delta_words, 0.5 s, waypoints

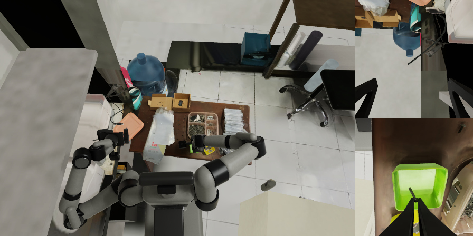R 113 1233 456, 0 99 12, -6 -12 99, 5. L -292 903 419, -1 62 79, -100 0 -2, 89. Camera 1281, 0 88 47, 100 0 0

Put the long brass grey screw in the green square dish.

R right 2 down 27 away 2 tipaway 0 close 5
